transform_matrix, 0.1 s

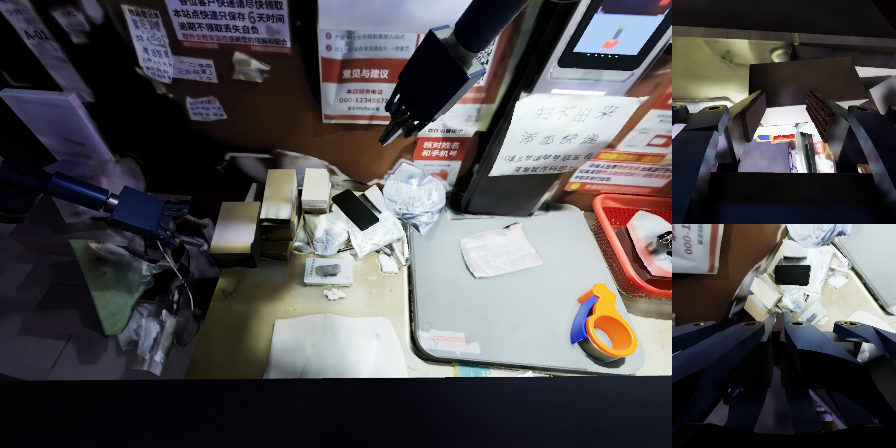R 479 -96 408, 23 35 -91, -73 -56 -40, 0. L 470 321 130, 7 -71 -70, 99 0 11, 43. Base. Head 0 53. Camera 23 1 760, 60 -1 -80, -1 -100 0
right matrix: 0.645 -0.728 0.231 0.479 -0.754 -0.558 0.347 -0.096 -0.124 -0.398 -0.909 0.408; gripper: 0.000
left matrix: 0.076 0.994 0.074 0.470 0.700 0.000 -0.714 0.321 -0.710 0.107 -0.696 0.130; gripper: 0.043
base: 0.000 0.000 0.000
head: -0.001 0.924

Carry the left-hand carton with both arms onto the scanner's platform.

right matrix: 0.539 -0.825 0.169 0.501 -0.789 -0.424 0.445 -0.027 -0.296 -0.373 -0.879 0.341
left matrix: 0.077 0.994 0.074 0.470 0.700 -0.001 -0.714 0.321 -0.710 0.107 -0.696 0.130; gripper: 0.044
head: 0.000 0.923
